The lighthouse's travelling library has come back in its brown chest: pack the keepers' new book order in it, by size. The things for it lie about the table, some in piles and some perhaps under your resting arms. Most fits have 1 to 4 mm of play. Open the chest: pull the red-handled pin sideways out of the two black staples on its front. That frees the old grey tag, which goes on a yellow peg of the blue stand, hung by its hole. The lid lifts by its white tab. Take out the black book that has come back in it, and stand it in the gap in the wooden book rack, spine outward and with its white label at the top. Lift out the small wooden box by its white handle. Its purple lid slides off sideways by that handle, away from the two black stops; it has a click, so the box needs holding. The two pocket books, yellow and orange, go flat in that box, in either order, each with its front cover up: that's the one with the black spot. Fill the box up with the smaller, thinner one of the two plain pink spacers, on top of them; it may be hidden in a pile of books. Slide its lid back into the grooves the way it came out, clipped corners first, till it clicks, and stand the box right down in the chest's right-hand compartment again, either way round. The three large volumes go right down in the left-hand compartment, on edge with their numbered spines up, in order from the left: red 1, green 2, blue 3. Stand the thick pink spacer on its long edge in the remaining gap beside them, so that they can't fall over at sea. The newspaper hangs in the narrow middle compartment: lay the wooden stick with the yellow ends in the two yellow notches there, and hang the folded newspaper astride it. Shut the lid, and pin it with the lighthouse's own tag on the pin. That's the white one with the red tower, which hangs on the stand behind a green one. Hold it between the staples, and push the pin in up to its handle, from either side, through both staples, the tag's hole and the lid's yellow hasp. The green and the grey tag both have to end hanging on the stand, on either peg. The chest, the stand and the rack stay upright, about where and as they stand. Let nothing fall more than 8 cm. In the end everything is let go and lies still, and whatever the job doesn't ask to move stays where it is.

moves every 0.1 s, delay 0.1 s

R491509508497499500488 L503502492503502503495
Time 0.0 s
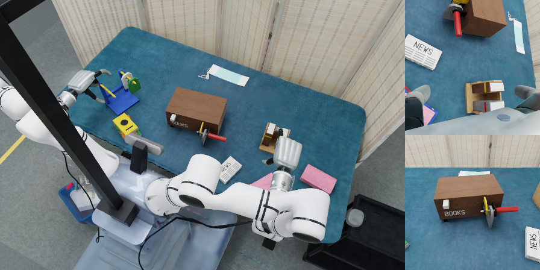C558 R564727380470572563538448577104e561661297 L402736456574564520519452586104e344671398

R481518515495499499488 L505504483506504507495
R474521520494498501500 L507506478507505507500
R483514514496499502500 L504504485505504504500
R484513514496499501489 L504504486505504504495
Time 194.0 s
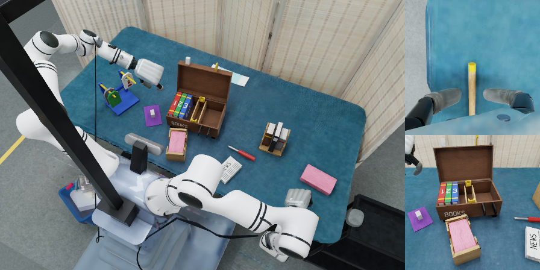C558 R593780342517598495530500595027e557676291 L451739459501600498595499468027e381656427

L494496503
L493496504
L493497503
L495498502
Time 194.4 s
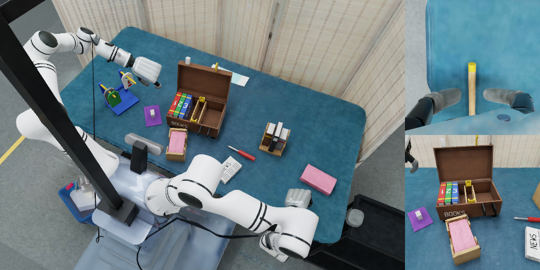C558 R593780342517598495530500595027e557676291 L449738461501600498595498468027e380656427

L498499500
L499500500
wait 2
R501505499
R502510499
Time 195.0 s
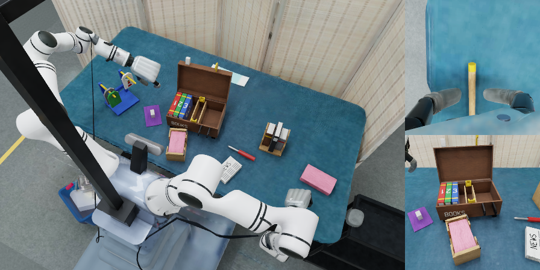C558 R594781341517598495530500595027e557677291 L449738461501600498595499468027e380656427

R502511499
R502510500
R501507501
R500505501
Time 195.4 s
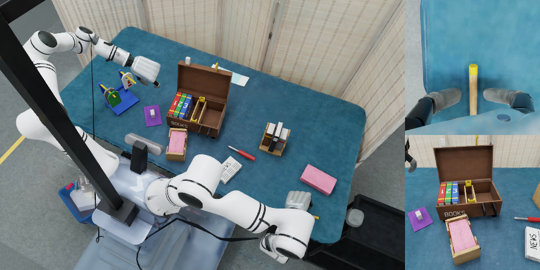C558 R594785341517598495531500595027e556680292 L449738461501600498595499468027e380656427

R500505501500500500489
R500505501500500500489
R500505501500500500493
R500504501
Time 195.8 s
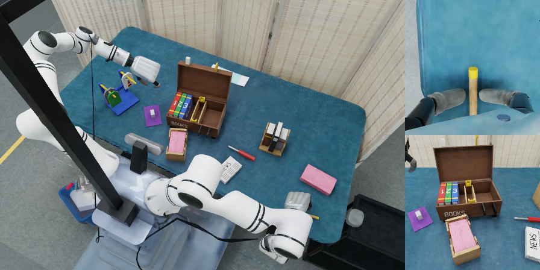C558 R595787341517598495531500595016e556682292 L449738461501600498595499468027e380656427

R499502501500499500488
R499501501500499500489
hold
hold
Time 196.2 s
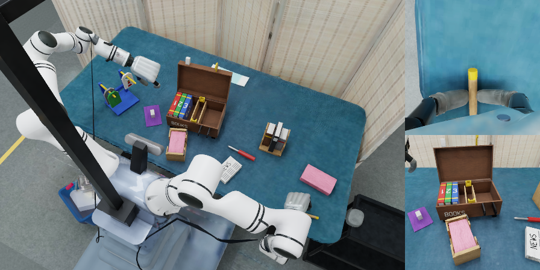C558 R594787341517598495530500595008e556681292 L449738461501600498595499468027e380656427

hold
R498485503
R496471505500499501497
R490474514502497503497
R482486521502495505497
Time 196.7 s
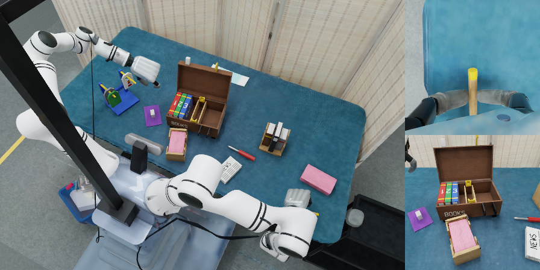C558 R593779343515599496528500596008e557676292 L449738461501600498595499468027e380656427

R475492527503493506497
R485495517502496504497
R484495516501495502497
R479494521500492502497
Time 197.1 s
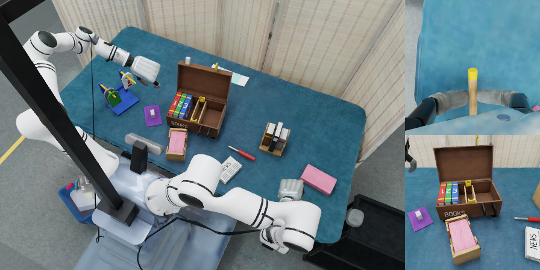C558 R585777352510600500521498598008e559673295 L449738461501600498595499468027e380656427

R475492527501490502497
R484495517501493501497
R484495516501492501497
R479494520500490500497
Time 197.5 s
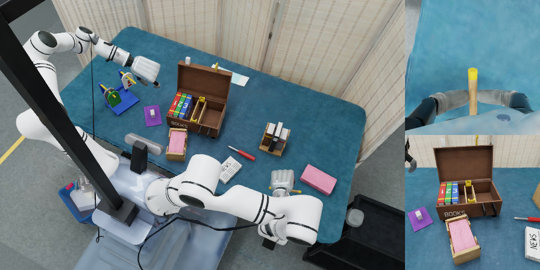C558 R577775360507600502509497600008e561671298 L449738461501600498595499468027e380656427

R474492527501488500497
R482495518501492501497
R484495517500492500497
R480494520500490499497
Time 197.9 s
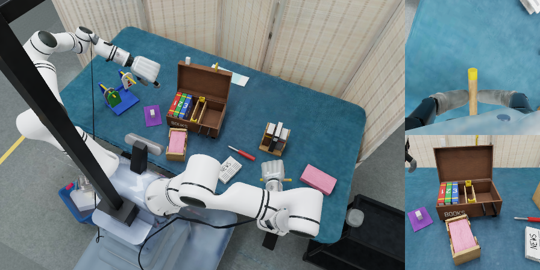C558 R569773369507600503496497600008e562669302 L449738461501600498595499468027e380656427

R474491526501487499497
R483494517500492499497
R484495517500492499497
R479494521500490500497
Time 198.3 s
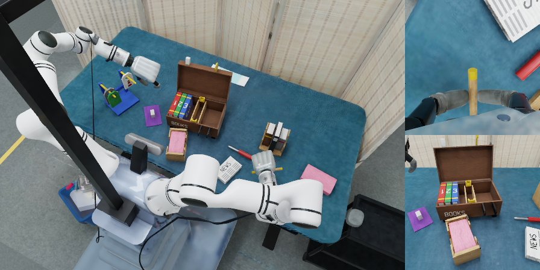C558 R560770377507600505482497598008e563668307 L449738461501600498595499468027e380656427

R474491526501487499497
R483494517501491499497
R484494517500492499497
R480494521500490499497
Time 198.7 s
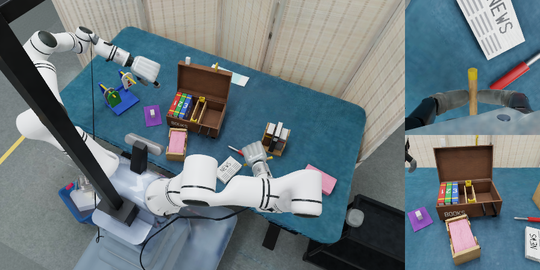C558 R552768385507600506468496595008e564667313 L449738461501600498595499468027e380656427

R475491527501487499497
R484495517501491500497
R484495517500492499497
R480494521500489498497
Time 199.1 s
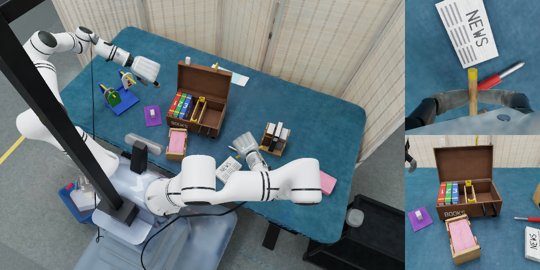C558 R544766393507599508455496589008e564665320 L449738461501600498595499468028e380656427

R474491526501487499497
R485494517501492499497
R484495516500492499497
R479495521500489499497
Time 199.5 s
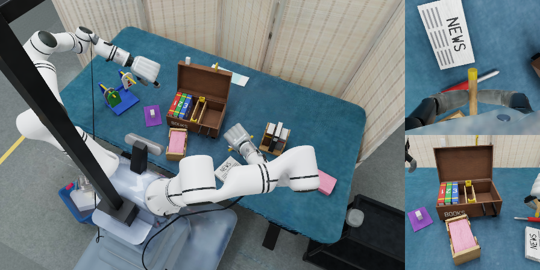C558 R536763402507599509443496582008e563663328 L449738461501600498595499468028e380656427

R474492527501486499497
R484496517501491498497
R485496517501492498497
R480496520500490499497
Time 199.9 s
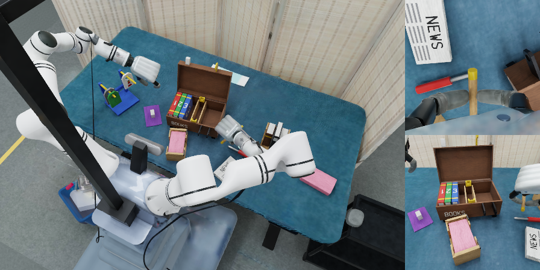C558 R528761410506599511432496573008e561662337 L449738461501600498595499468028e380656427

R474492527502487498497
R484495517502491498497
R484496517502491498497
R480497521501490498497
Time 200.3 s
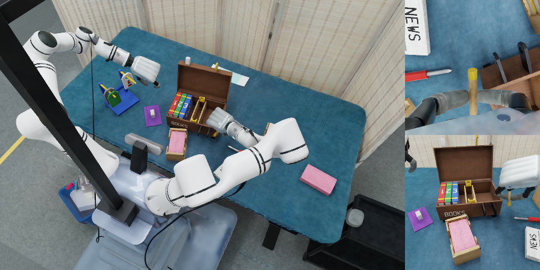C558 R520759418506599513422496563008e557661346 L449738461501600498595499468028e380656427

R473494527502487498497
R483496518502491498497
R484499518503492497497
R479501522503490497497
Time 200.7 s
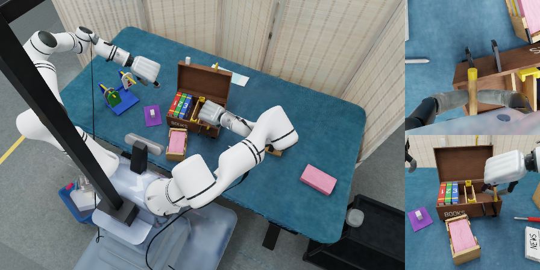C558 R513757426506598517415497552008e553661354 L449738461501600498595499468028e380656427

R474499525504488497497
R483499518503492498497
R487501514502494498497
R488502513503494498497
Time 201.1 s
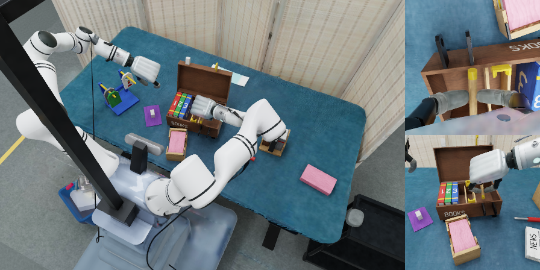C558 R504757435508597521409498540008e546664362 L449738461501600498595499468028e380656427

R487501512503494498497
R490501510502496498497
R492501509502497499497
R494501506502497499497
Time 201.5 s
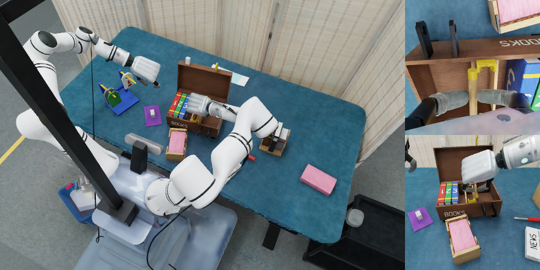C558 R500758440508596525406499534008e542666366 L449738461501600498595499468028e380656427

R495501505501497499497
R495500506501497499497
R495500506502498499497
R495501505501498499497
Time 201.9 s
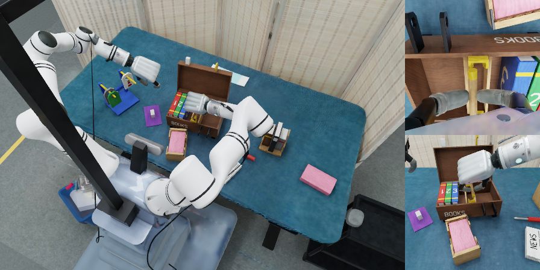C558 R498758442509596527405500531008e540668368 L449738461501600498595499468028e380656427

R496500503
R498499502
hold
hold
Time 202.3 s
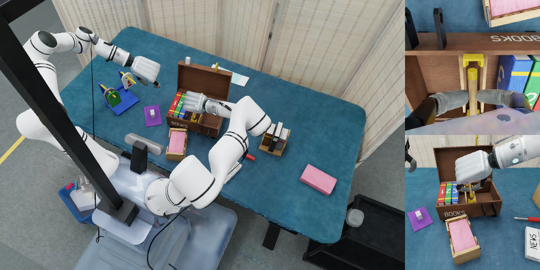C558 R497758443509596528405500530008e539669369 L449738461501600498595499468028e380656427

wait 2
R500499500
R500502500
R500505500
R500507500
R501507500
R500505497
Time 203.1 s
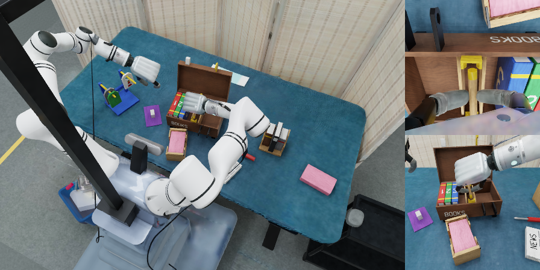C558 R497760443509596528404500529008e538670369 L449738461501600498595499468028e380656427

R499503494499500501497
R500504496492501503497
R501506500487501504497
R500504501493498501497
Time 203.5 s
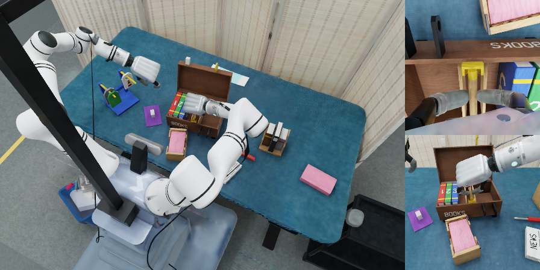C558 R497762441505598517405499532008e536672370 L449738461501600498595499468028e380656427

R500503502
R500503502
R499503501
hold
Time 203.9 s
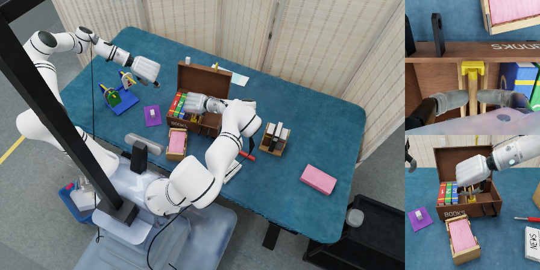C558 R497763442505599516404500530008e533674371 L449738461501600498595499468028e380656427

hold
hold
R500501499500500500516
R500500499500500500516
R500500499500500500510
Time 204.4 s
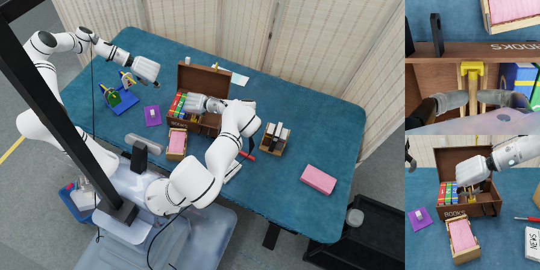C558 R496763442505599516404500529011e533674371 L449738461501600498595499468028e380656427

hold
hold
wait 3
R500491499 L513497493498499498500
R499481497 L525494486496498497500
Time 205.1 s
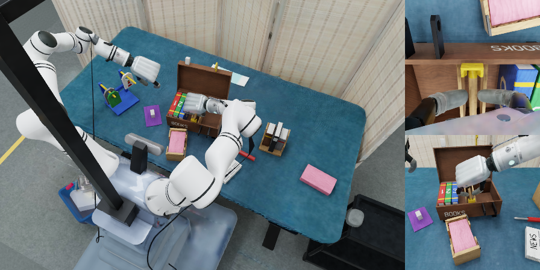C558 R497762441505599516404501529012e534672371 L450738460501600497595498469028e380655427

R498476498 L531491483496498496500
R504481489502501500510 L532490484497499496500
R512486481505503499510 L532491483497499496500
R515490477505504499507 L531491484497499496500
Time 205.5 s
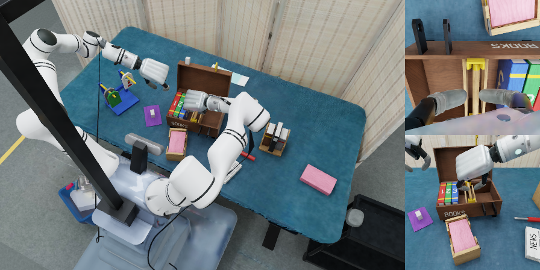C558 R499754437507598521405501530017e540663367 L462735453507599491595491471028e381653427

R518495475505505498515 L529492485497498496500
R520500472507505498514 L529492485497498496500
R522503469507506498508 L529492483496499496500
R514502479504505500500 L521495488498500498500e501506501
